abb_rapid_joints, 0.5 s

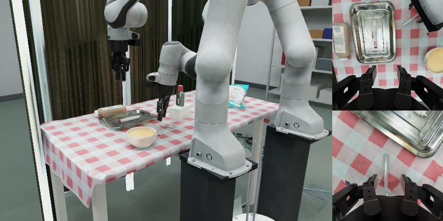R joints 30 26 20 -127 -30 158 -9, 358 204 53, 12 8 -99, 62 -78 1, 45. L joints 45 -10 -32 -138 -7 129 60, 459 352 234, 0 1 -100, -100 -4 0, 40. Camera -651 904 468, 77 -56 -30, -58 -81 0
T_ROB_R: MoveAbsJ [29.9,26.4,20.1,-126.9,-30.0,157.8,-8.8], vmax, fine, tool0;
T_ROB_R: g_MoveTo 45.2;
T_ROB_L: MoveAbsJ [45.1,-10.2,-32.3,-138.0,-6.5,128.9,60.3], vmax, fine, tool0;
T_ROB_L: g_MoveTo 39.8;

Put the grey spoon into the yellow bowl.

T_ROB_R: MoveAbsJ [32.0,32.4,17.6,-122.4,-32.3,160.3,-7.4], vmax, fine, tool0;
T_ROB_R: g_MoveTo 45.1;
T_ROB_L: g_MoveTo 39.9;
